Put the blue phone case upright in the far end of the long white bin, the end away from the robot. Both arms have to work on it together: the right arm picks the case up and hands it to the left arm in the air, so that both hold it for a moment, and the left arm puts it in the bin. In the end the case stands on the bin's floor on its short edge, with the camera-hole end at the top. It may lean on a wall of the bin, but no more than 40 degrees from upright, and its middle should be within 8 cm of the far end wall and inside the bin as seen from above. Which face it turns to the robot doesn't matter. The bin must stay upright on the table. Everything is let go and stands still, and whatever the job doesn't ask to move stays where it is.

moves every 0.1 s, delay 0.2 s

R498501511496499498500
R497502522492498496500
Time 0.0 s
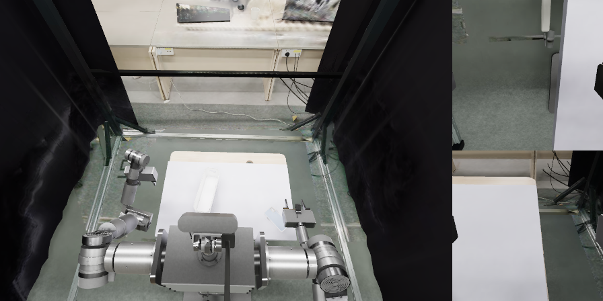C557 R600827382503535594600499497080e605807235 L394827405501600498600498495080e384804349

R494498534486496492500 L500498501
R490500538479494488500
R487496525476490487500
R483498508474488488500
R484501487473486488500
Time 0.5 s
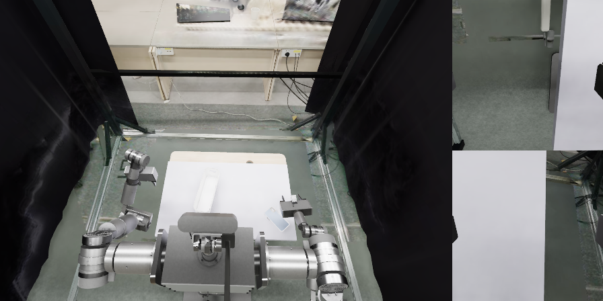C557 R597833391502563577599486508080e604818259 L394827405501600498600499495080e384804349

R483504471472485489500
R485509461472484491500
R485513455471483493500
R489513461474485496500
R492512471478486498500
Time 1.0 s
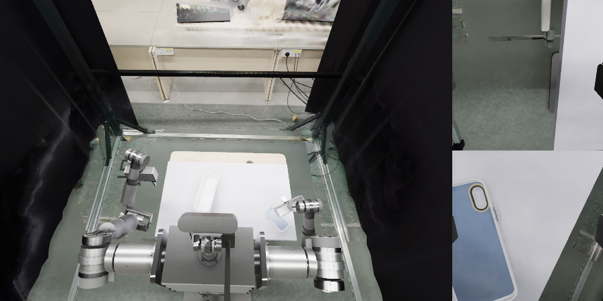C557 R586839372501597526586486549080e607821298 L394827405501600498600499495080e384804349

R496510482484490499500
R498507491490494499500
R499504497495498500500e508497508
Re508498504
R503500501
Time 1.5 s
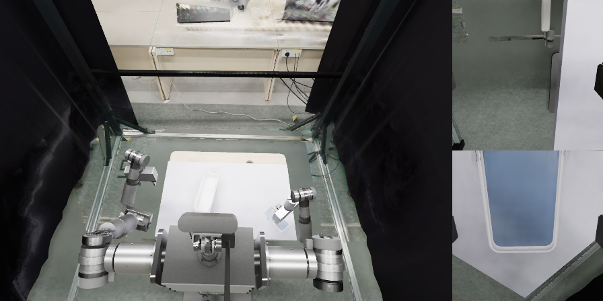C557 R583844362500600500577500564080e607820308 L394827405501600498600499495080e384804349

hold
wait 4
R499509501500499499500
R498518502
R498523500
R498524499
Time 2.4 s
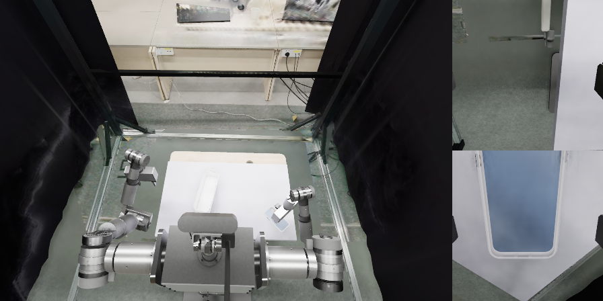C557 R583846364500600501576499565080e609819308 L394827405501600498600499495080e384804349

R499518498
R500512498e507500494
R500506499e507499498
R501502499
hold
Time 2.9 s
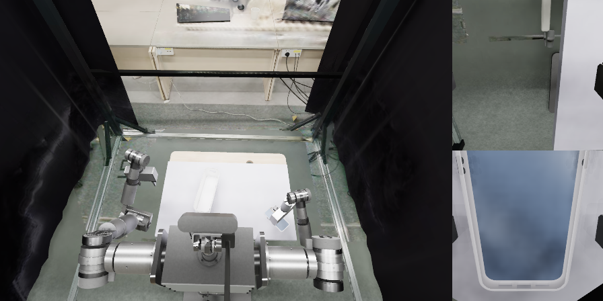C557 R582854364500600500576500565080e610820303 L394827405501600498600499495080e384804349

hold
R500501500
R499502499
R499503499
R499503499500499501500
hold
R500502499
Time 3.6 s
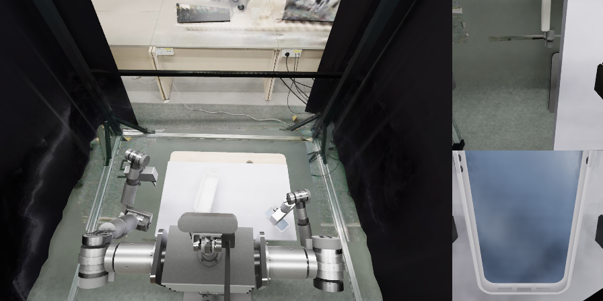C557 R582855364500600500576500565080e610820303 L394827405501600498600499495080e384804349

R500502500
R500503500
R500503500
R500503499
R500503499e506499499
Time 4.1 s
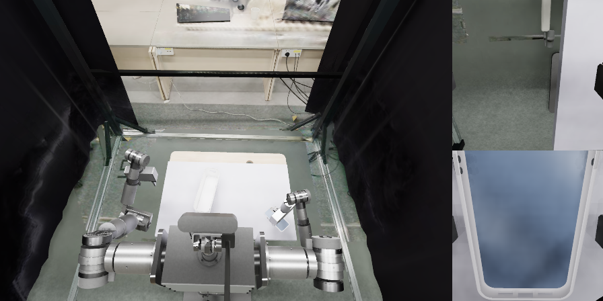C557 R582856364499600500576500565080e611820302 L394827405501600498600499495080e384804349

R500503500e506499500
R502503500
R500503500
R500503500
R500503500
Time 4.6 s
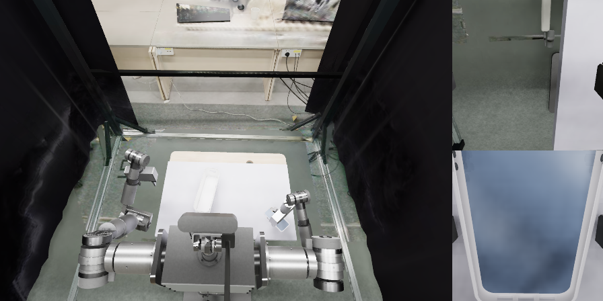C557 R582858363500600500575500566080e612820301 L394827405501600498600499495080e384804349

R500502500
R500501500500500499480
R500500500500500500480
R500500500500500500487
R501500500500500500488
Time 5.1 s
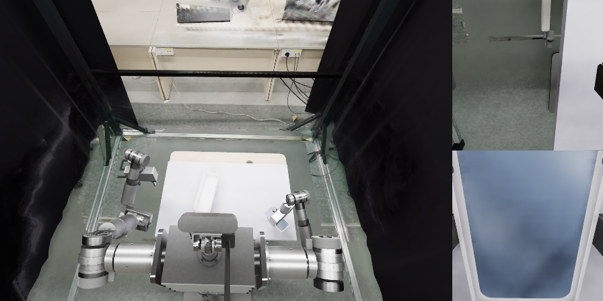C557 R582859363500600500575500566074e612820301 L394827405501600498600499495080e384804349

R500500500500500500488
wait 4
R499493500 L510496500500501498500
R498486501 L520492501501502496500
R493478505503498504490 L535486502502503493493
R488471508504497507490 L545481501502504491493
R482468511505496509490 L555477502503504490494e524493511
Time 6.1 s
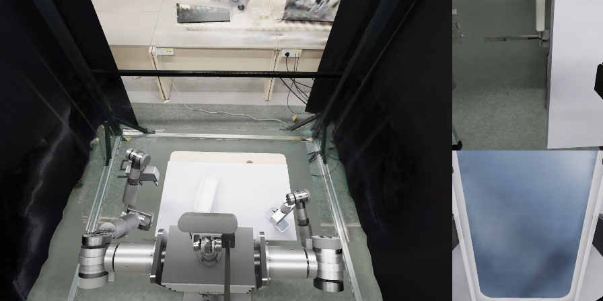C557 R581855363499600500575501566073e611820303 L399825404505600498600495494078e387803350

R476468515507495511490 L561475502503504490500e524491511
R473470517507495512490 L560475502503505491495
R471471517507495512490e496496515 L562475502503505491500
R469473518507495512490e496496514 L563475501504505490495e523490509
R470475519508495511490 L564476501504504490500e517490509
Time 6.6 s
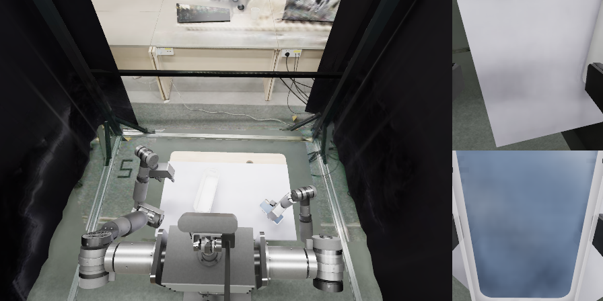C557 R570840369480598509569507572073e608819309 L428813404521598501597479487069e401800354

R468476519508495511490 L560478501503504492494
R467477518508495511490 L562478501503505492495
R466478518508495512490 L563478501504504491495e517489507
R466479518508495512490 L563479500504504491500e510490508
R466480518508495512490 L560482500504505492495
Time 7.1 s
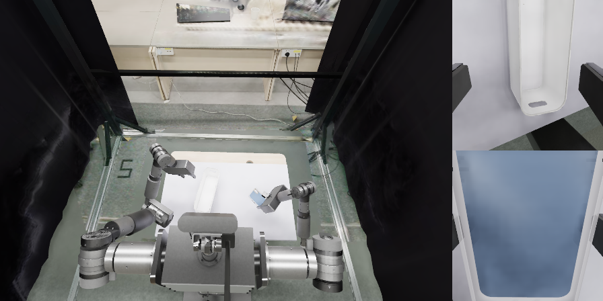C557 R552826381457588522559508580073e602818315 L465800404541591505589461478060e415794358

R466481518509495512490 L562483500504504491500
R466481518510495512490 L564484499504504490494e511491505
R466482517510495513490e490503494 L564486499504505490495e505491507
R470485515510496512490e492504490 L552491501504504493495
R475489512509496511490 L546494500504503493500
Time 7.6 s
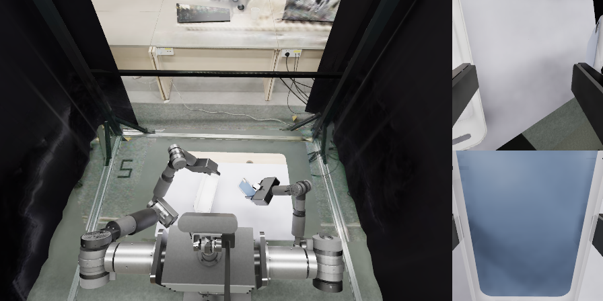C557 R536816391439573532550505586073e595819315 L495792404555583507580449469053e421791359

R482492508507497508490 L535496499503503494495e495497504
R488496505504498506490 L523500498502502496495e485496509
R494498502502499503490 L507502502
hold
hold
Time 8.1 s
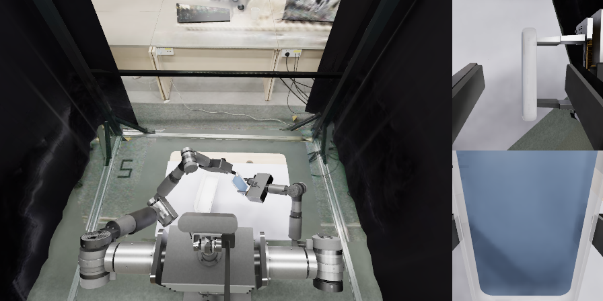C557 R526811396427558537545499589073e592820311 L513789403564576509573443463046e422789361

hold
L505506499499500499495
L510513498499500499495
L512519496499500500489e487502503
L514521494500500500490e482500506
L506519497501500502488
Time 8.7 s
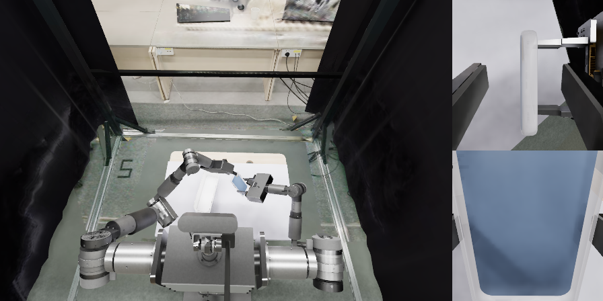C557 R526811396427558537545500589073e592820310 L518793402566575508572441463036e420789361

L505514497500500501491
L503506498499500500472e491497505
L501503499499500500474e491496506
L498501502501500501490
L500500500500500500490
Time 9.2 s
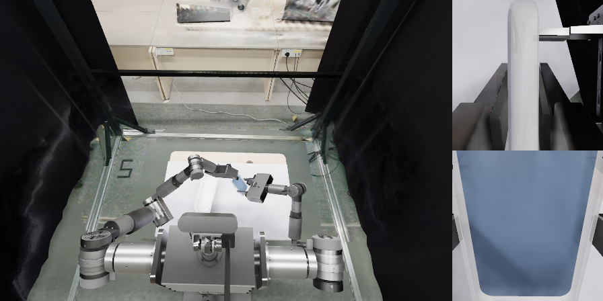C557 R526811396427558537545500589073e592820310 L520799400565576508573442464011e416790362

L500500500500500500490
hold
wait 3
R500500500500500500514
R500500500500500500508
hold
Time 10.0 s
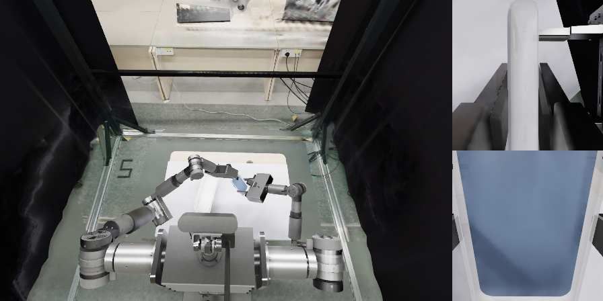C557 R526811396427558537545499589075e592820310 L520799401565576508573442463011e415789363

hold
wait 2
R506496497 L497499501
R512491494 L494499503500499501490
R520485492 L484498508501498503490e482491511
R525481490 L476497511501498503490e475488514
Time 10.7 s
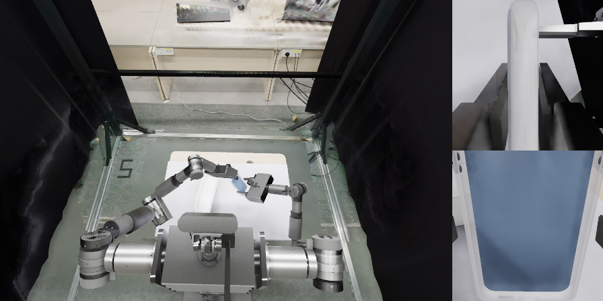C557 R527810395427557537544500590080e592820311 L519800401564576508573442464011e414789363

R525482491 L463497519502496506490
R523484492 L456497521502495507490
R517488494 L453498523503494508490
R512492497 L450500525503493508490
R506496499 L449503524504493509490
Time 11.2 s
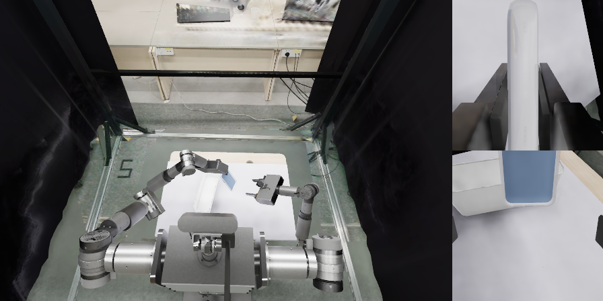C557 R538802390427558536544500590080e598819312 L503799409556582514580451467011e404784369

R502499500 L448506524504492510490
L456508521504493508490
L463509518503494507490
L473509512502495506490
L482506508502496504490
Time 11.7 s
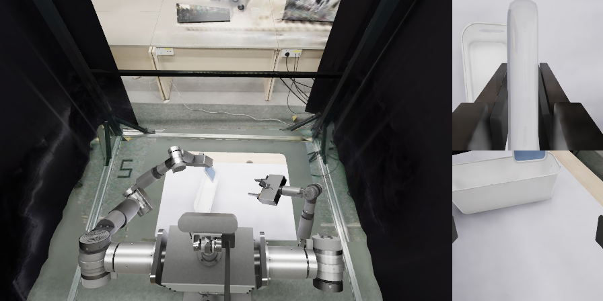C557 R540801389427558537545500589080e600819313 L479801421541588526591465475011e392782371

L491503503e500504497
L497502501e503504498
L501501500
hold
hold
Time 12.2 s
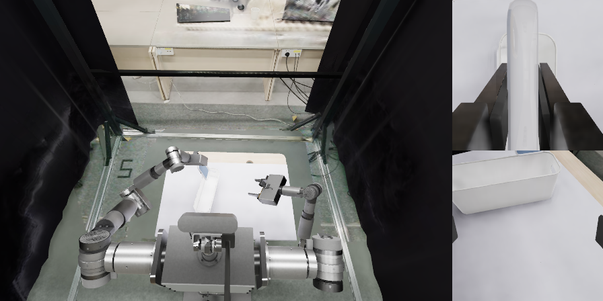C557 R540801389427558537545500589080e600819313 L472803424534589530593471479011e389782371

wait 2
L502509500
L504518501
L503533500
L502543500
L500543498e503525481
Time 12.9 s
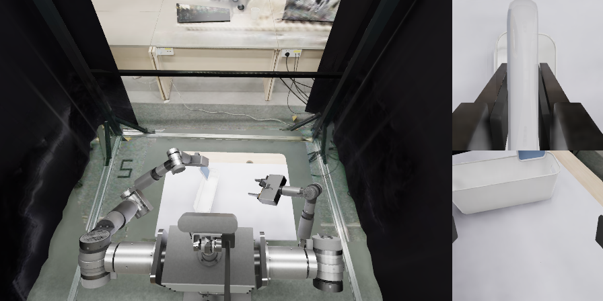C557 R540801389427558537545500589080e600819313 L474808425535588531593470478011e389785369

L499539498e505523481
L500529497
L500521497
L499513499
L499509500
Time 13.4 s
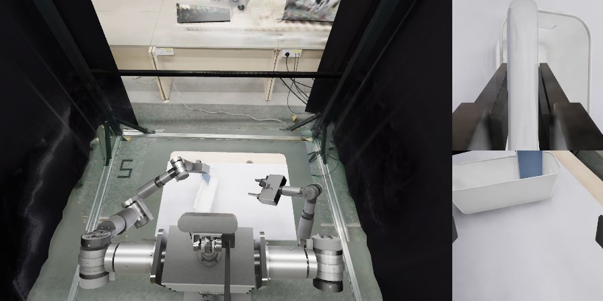C557 R540801389427558537545500589080e600819313 L474825425535589530593470479011e389794361

L500504500e506504496
Le506503497
hold
hold
hold
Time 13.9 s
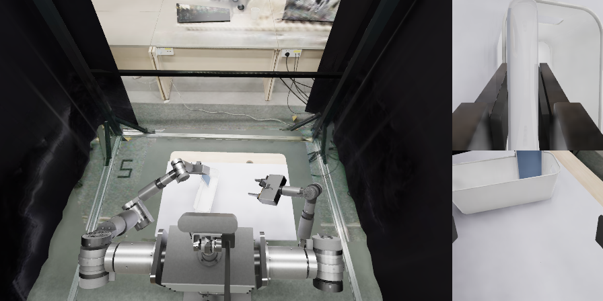C557 R540801389427558537545500589080e600819313 L474829425535589530593471479011e390796359

hold
L500501500
L500503500500501501490
L499503500
L500502500
L500502500e505504496
L500503500e505505496
L501503500
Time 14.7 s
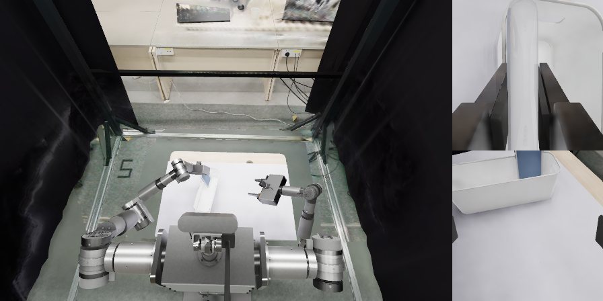C557 R540801389427558537545500589080e600819313 L474829425534589530593472478011e390796359

L500503500
L500503500
L500503500
L500500500
hold
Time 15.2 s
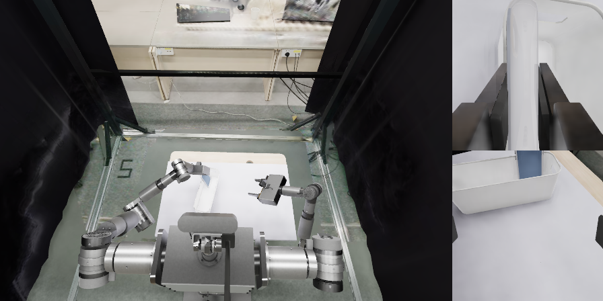C557 R540801389427558537545500589080e600819313 L474830425535589530593471478011e391798358

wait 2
L500500500500500500518
L500500500500500500518
L499497501500500500526
L498495501500500500517
L495485501500500500505
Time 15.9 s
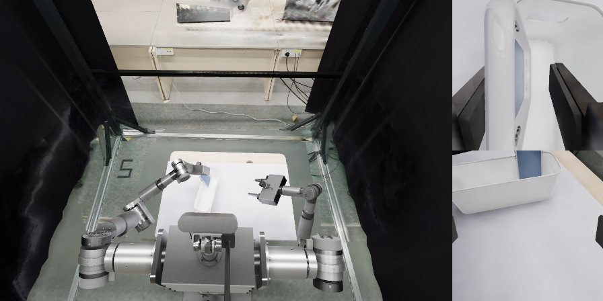C557 R540801389427558537545500589080e600819313 L474831425534589530593471478034e391797358

L492476502
L489465501
L487459499
L489465499
L492474498e501495505
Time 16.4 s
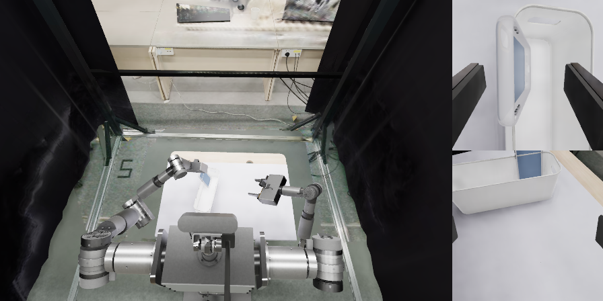C557 R540801389427558537545500589080e600819313 L470820424534590529593472478045e390794361

L496487499e503499501
L499496500
hold
hold
hold
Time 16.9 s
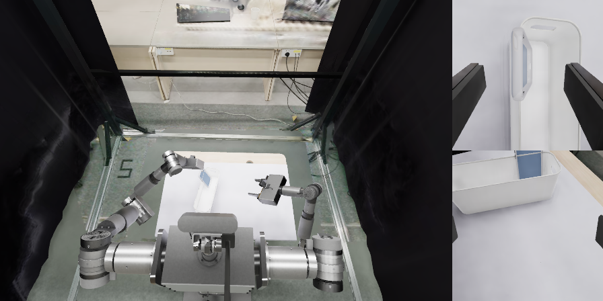C557 R540801389427558537545500589080e600819313 L467812424534589529593472478045e390792363

hold
hold
hold
hold
hold
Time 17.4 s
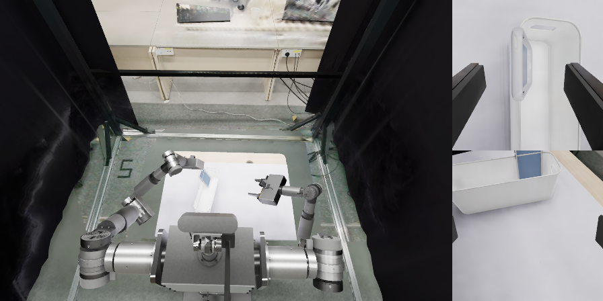C557 R540801389427558537545500589080e600819313 L467812424534589529593472478045e390792363

hold
hold
hold
hold
hold
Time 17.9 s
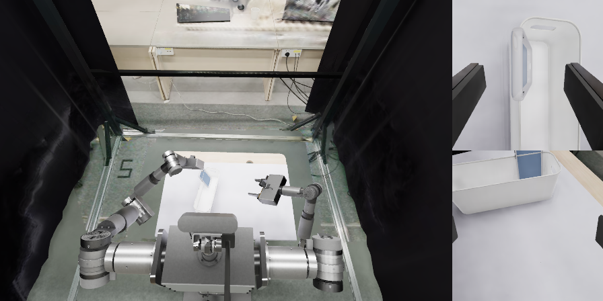C557 R540801389427558537545500589080e600819313 L467812424534589529593472478045e390792363

done
